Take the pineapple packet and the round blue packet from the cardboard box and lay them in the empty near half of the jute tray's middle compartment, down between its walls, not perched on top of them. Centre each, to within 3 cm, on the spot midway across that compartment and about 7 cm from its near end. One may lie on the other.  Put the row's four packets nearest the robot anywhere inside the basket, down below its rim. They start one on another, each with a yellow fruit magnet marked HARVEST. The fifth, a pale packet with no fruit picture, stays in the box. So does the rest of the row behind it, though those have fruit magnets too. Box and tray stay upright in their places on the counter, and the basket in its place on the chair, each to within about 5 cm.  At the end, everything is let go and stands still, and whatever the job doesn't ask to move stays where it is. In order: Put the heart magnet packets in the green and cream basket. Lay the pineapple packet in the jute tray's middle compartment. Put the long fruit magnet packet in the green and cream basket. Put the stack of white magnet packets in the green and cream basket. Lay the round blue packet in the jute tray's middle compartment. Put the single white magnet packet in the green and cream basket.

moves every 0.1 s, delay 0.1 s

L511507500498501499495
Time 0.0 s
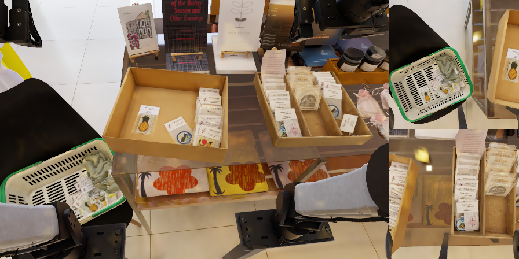C556 R560568352496588547599498512098 L424568338493587548599501512099

L522514499496502499495
L532521498494503498492
L535520497495501498492
L533517497496499498492
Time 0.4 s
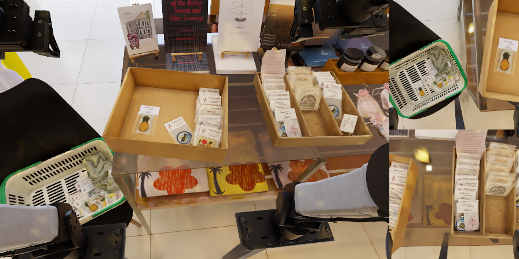C556 R560568352496588547599498512098 L434575338499591541600499505089

L533516497497499498492
L532515496498498498492
L533516496497498498493
L533516497497498498500
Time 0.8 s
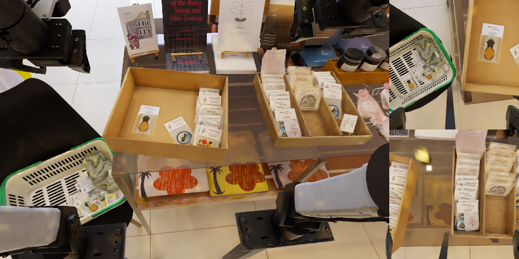C556 R560568352496588547599498512098 L446582337503594533600497501078

L533516498497498498500
L533519499496498498500
L533522500495498498500
L533525501494498498500
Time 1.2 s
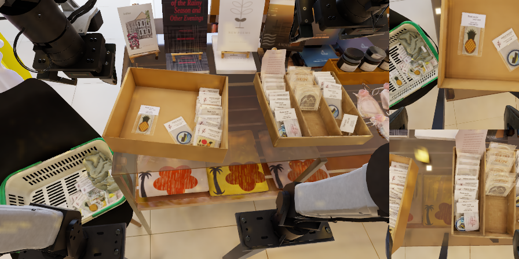C556 R560568352496588547599498512098 L458588336506596529600494498077

L534525501494498498500
L534524501494499498500
L535524501494499498500
L536525500494499497500
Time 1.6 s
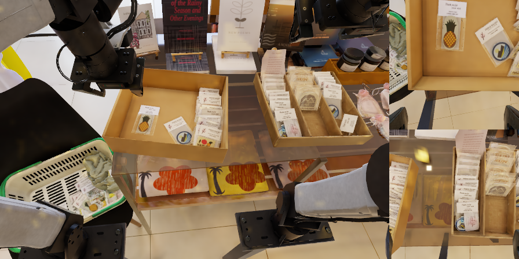C556 R560568352496588547599498512098 L470595336508597522600493496077

L537525499493499497500
L538525499493500496500
L539525499492500496500
L540525498492501496500
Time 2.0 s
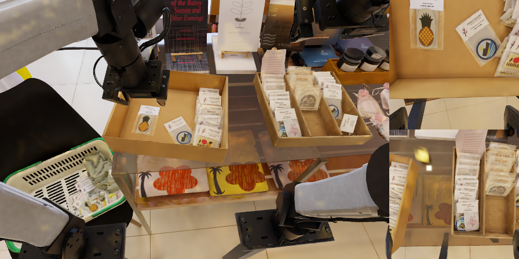C556 R560568352496588547599498512098 L481603336510598515599491494077

L540525497492501496500
L541524497492501495500
L541522497493501495500
L541521498493501495500
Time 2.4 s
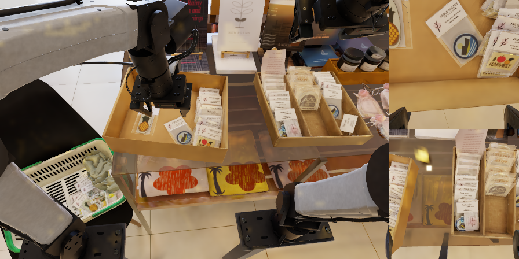C556 R560568352496588547599498512098 L493613335512599507599489492077

L540518499495500495500
L531511501497499495500
L528507501498499495500
L525505502499499496500
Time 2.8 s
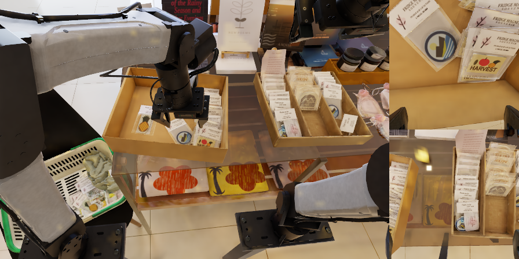C556 R560568352496588547599498512098 L501619334513599502599487491077

L524506501498499497500
L518504501
L515502501
L514501501
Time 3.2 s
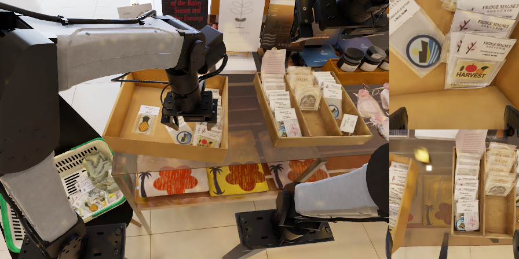C556 R560568352496588547599498512098 L506622334515599501599486492077

L515502500
L515503499
L514502500
L514502500
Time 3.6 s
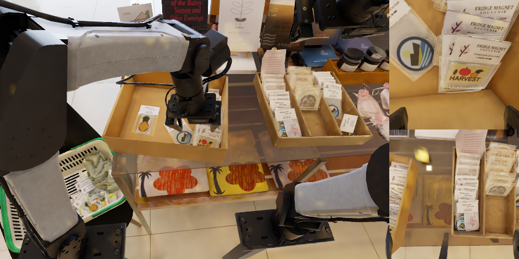C556 R560568352496588547599498512098 L508624334515599501599485492077

L513502500
L511500501
L508498501
L507497501
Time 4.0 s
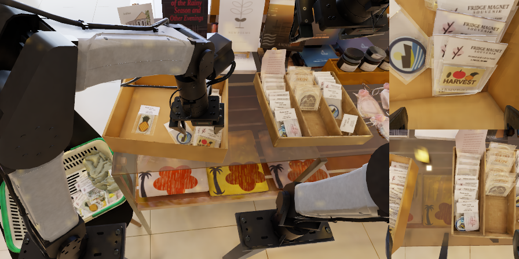C556 R560568352496588547599498512098 L510625334515599501599485492077

L506497501
L506497501
L505497500
L502499498
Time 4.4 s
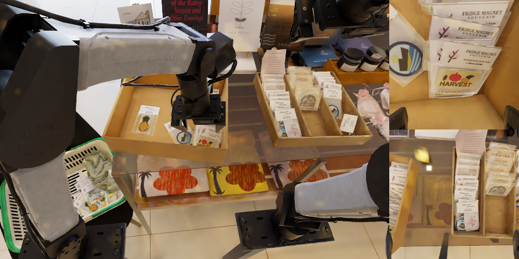C556 R560568352496588547599498512098 L511624335516599502598484492077

L500500497
hold
hold
hold
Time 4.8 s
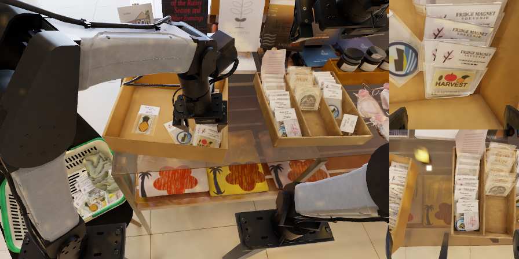C556 R560568352496588547599498512098 L512624335517599501598483492077

L502512497
L505523495
L506533492
L505541491499501500500
L503537495
L502530499
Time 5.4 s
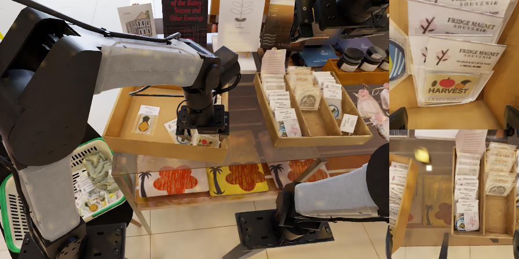C556 R560568352496588547599498512098 L514634332516599499598484491077

L501522501
L500518500
L498515499
L497514498
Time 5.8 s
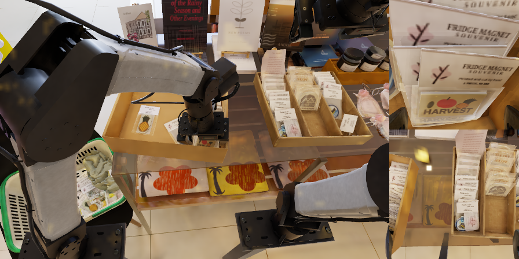C556 R560568352496588547599498512098 L515638332517598500598483491077

L496512498500499502500
L494511498500499504500
L492511498501500506500
L491509499501500507500
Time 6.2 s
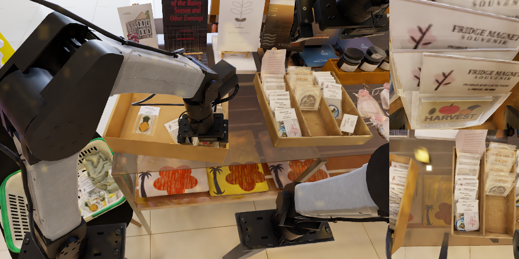C556 R560568352496588547599498512098 L515640332517599500598483492077

L490508499502500508500
L490506501502500509500
L491504501502500508500
L492503501501500506500
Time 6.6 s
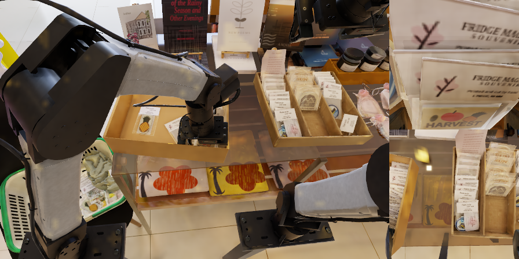C556 R560568352496588547599498512098 L514642332512599500599488491077

L493502500501500505500
L493502500501500504500
L493502500501500504495
L494501500501500503495
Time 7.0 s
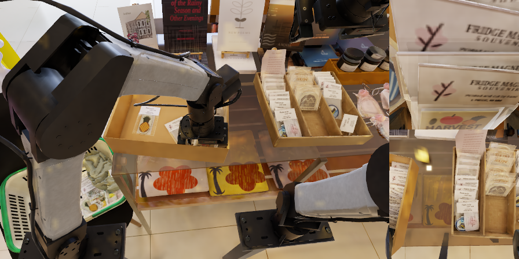C556 R560568352496588547599498512098 L514642332511599501599489491076

L494501500500500503492
L496501500500500502492
L497501500500500501492
L498500500500500501492
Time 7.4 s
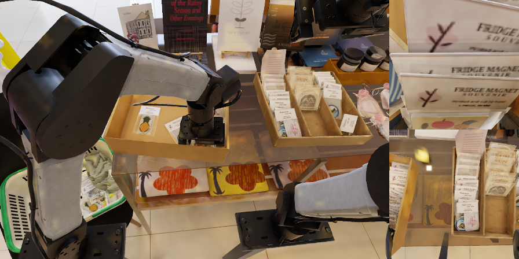C556 R560568352496588547599498512098 L512642332509600501599492491065

L499500500500500500492
L499500500500500500495
L499500500500500500495
L499492502500500500506
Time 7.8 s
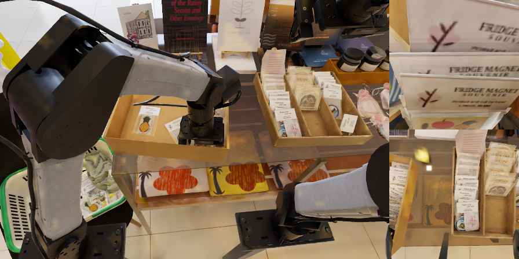C556 R560568352496588547599498512098 L512642332508600501599492491065

L498484503
L497474505
L497467507
L493455510499500500500
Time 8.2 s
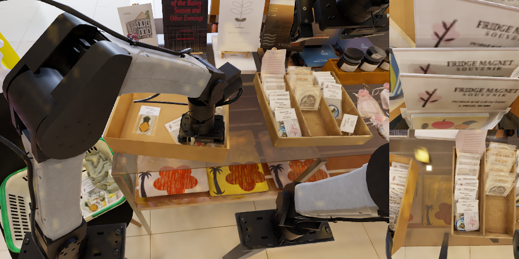C556 R560568352496588547599498512098 L512639333506600500599494491065

L489444513
L487435514499501500500
L483434511498501501500
L484451503497502501500
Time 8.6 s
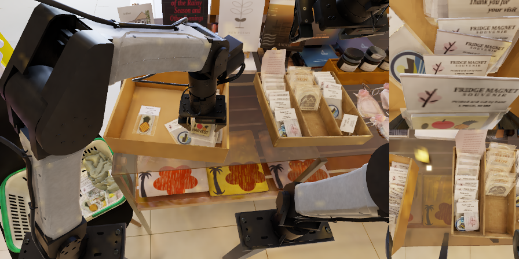C556 R560568352496588547599498512098 L511625338506600500600494493065

L486471497497502501500
L488489491497502502500
L493492493
L497491497
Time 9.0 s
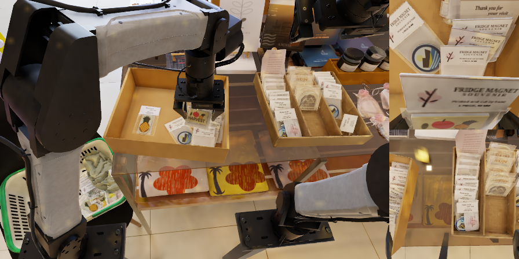C556 R560568352496588547599498512098 L508618339503600498600496492065

L498491499
L499491499
L500491500
L500492501
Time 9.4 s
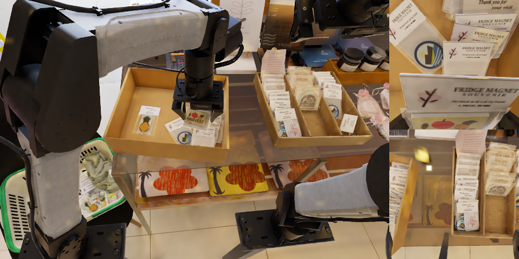C556 R560568352496588547599498512098 L508617338503600497600497491065

L500494501
L500498500
hold
hold
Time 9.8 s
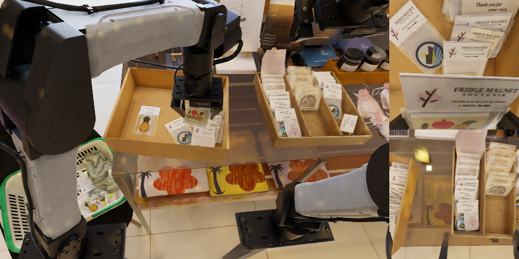C556 R560568352496588547599498512098 L508615339504600499599495491065

hold
R489506500498501500495 L487501498499498500500
R478512500497501500495 L474501495499497500500
R468518500495503500492 L462502493500495500500
R467519500495506500492 L460502493500495499500
R469518502496508500492 L462503495501496498500
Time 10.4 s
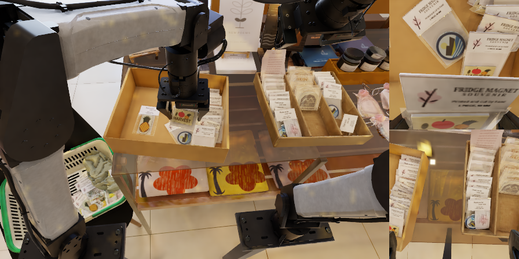C556 R550573351494590542599499516088 L496615335503600497600497497065

R470519503495510500492 L464504496502497498500
R470521504495510500492 L464506496502497498500
R469522505495511499492 L464505496501497498500
R469522504495511499492 L464505497501497498500
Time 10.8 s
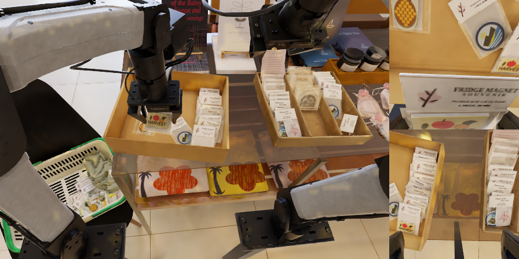C556 R538579351495593536599500514076 L482614333504600498600496503065

R468521504495511499493 L463506497501497498500
R469522504495510499500 L463507496501497499500
R469522503495510499500 L463506495501497499500
R468522503495510499500 L464506496501498499500
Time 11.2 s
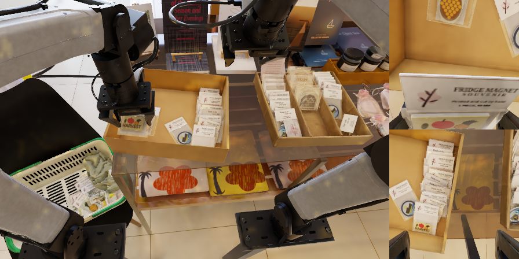C556 R527584351496595531599501510070 L469614331504600498599496509065

R468521503495509499500 L463506495501498499500
R467520503495509499500 L462507495500498499500
R466517504496509499500 L462508494500499499500
R465514505497508500500 L462511493499499499500
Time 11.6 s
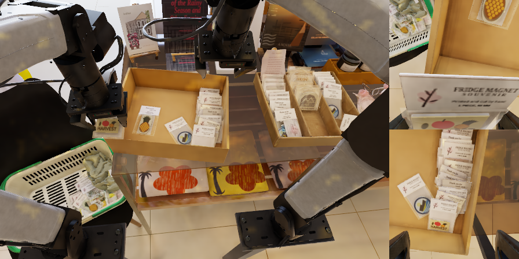C556 R514594350499598521600500506070 L454615328505600500598496517065

R464513505498508500500 L463515492499500499500
R464514505498508500500 L464518493499500498500
R463514504497508500500 L466521495500500498500
R463515504496507501500 L468525498500500498500
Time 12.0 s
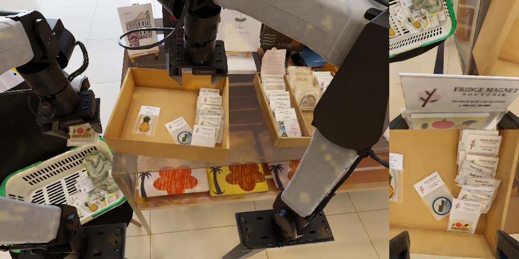C556 R503599350500598518600499502070 L442618325505600498597496523065

R463515503495507501500 L469527499501500498500
R462516501494507501500 L470532500501501498500
R461517498493506501500 L471536501500501498500
R461518496493506501500 L475541502499501498500
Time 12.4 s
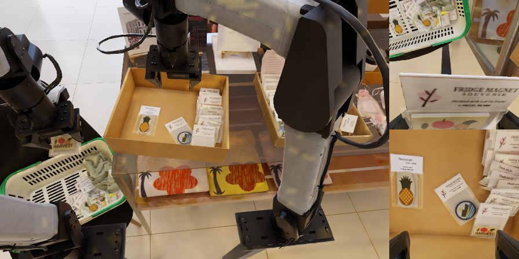C556 R489606353500599514600500498070 L429625321506600498596495528065

R463519494492506500500 L476545502499501498500
R465521494491506500500 L478547502499501498500
R467523492490506499500 L478548503500500499500
R476526490490505498500 L479548504500500499500
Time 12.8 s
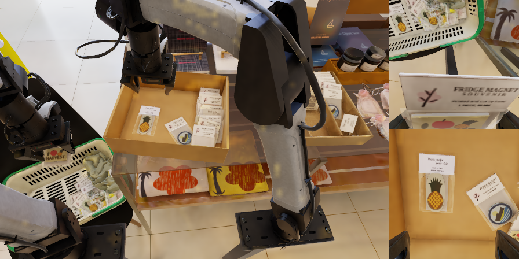C556 R475613354497599510600503495070 L422636319508600495595494530065

R483528489491505497500 L479548503500500499500
R492529488492504496500 L478548502500500499500
R494529492494503498500 L478549501500499499500
R496530494496502499500 L478550500499499500500
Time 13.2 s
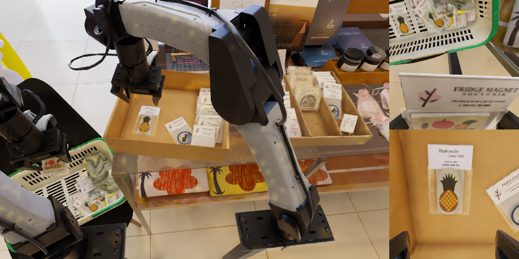C556 R470621352499600505600501492070 L415649319509599495594493533065

R498534494497502499500 L479550499
R500528494496502498500 L479549498499500500500
R499517495497502499500 L478549496499499500500
R498510495497501499500 L478549496498499500500
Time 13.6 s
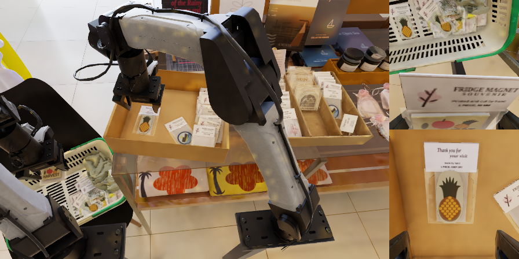C556 R470627352499600504600501491070 L409660318511599494593492536065

R501509494497501498500 L477549497498499501500
R502509492496501497500 L475547500499499501500
R503509492496501497500 L472546502
R503508492496501497500 L472547501500499502500
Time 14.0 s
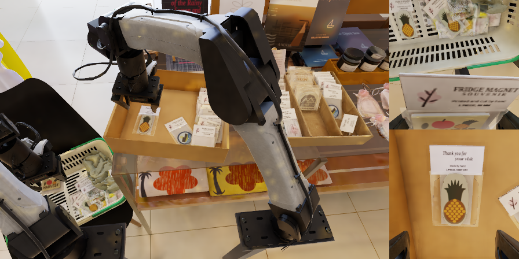C556 R469628353498600504600502491070 L402674316514599492591491539065

R504506493497501497500 L474548499499499502500
R504503495498500498500 L476549497498499501500
R505501496 L477548496497499501500
R505501497 L478548494497499501500
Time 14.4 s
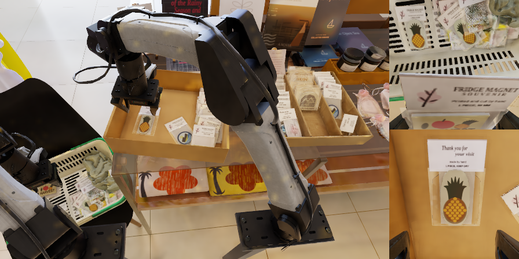C556 R469630352499600503600501490070 L394687316513599492590491542065

R504500498 L479549493497499500500
R503499499 L481550491497499499500
R502498499 L482551490496499499500
R501498500 L484550489496499499500
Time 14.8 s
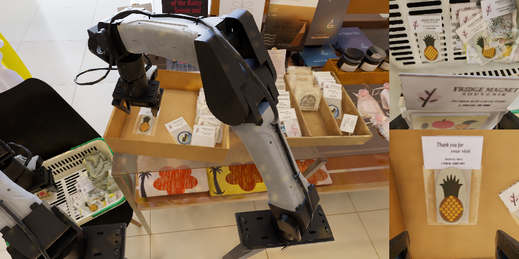C556 R469630351500600502600500490070 L386699315513599492589492545065

L486550489496499499500
R500498501 L487551488496498498500
L488551487495498498500
R500498501 L491552486495498497500
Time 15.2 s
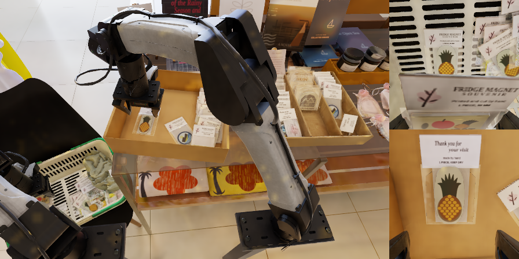C556 R470630351501600501600499490070 L378710315512599491588493547065

R500498501 L497552484494499496500
L507540483494500495500
R500498501 L514537482494500494500
L517535482494500494500
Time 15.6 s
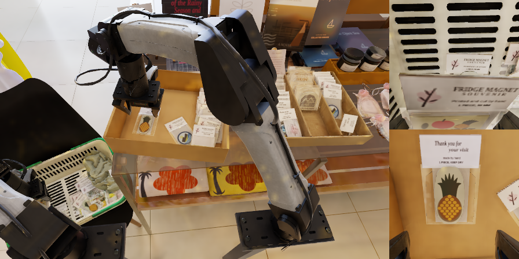C556 R470630351501600501600499490070 L371721315511599492587495549065

L516532484494500495500
L518532483494500494500
L519531483494500494500
L518532484495500495500
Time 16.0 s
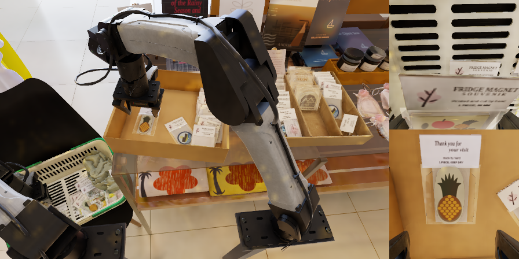C556 R470630351501600501600499490070 L370726315511599491587495550065

L521527482495500494500
L522525482495501494500
L521525484495501495500
L520525485495501495500
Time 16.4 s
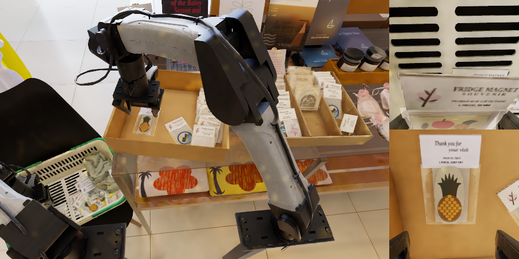C556 R470630351501600501600499490070 L370730314511599491587495550065

L521526484495500495500
L522526484495500495500
L522525484495500494500
L522523484495500495500
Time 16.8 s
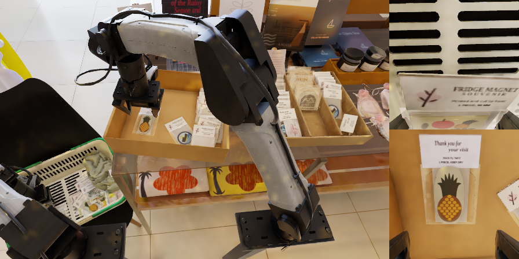C556 R470630351501600501600499490070 L369733314511599491587495550065

L522520484495500495500
L523517484495500495500
L522517484495500495500
L522517484495500495500
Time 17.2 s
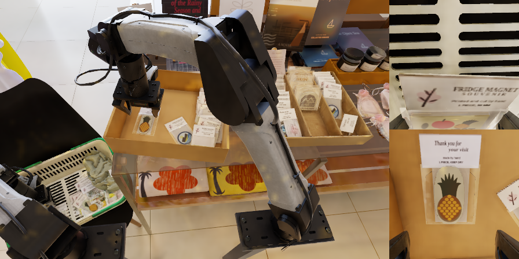C556 R470630351501600501600499490070 L370734314511599491587495550065

L520515486495500495500
L514509490497500496500
L505503496
L498499501
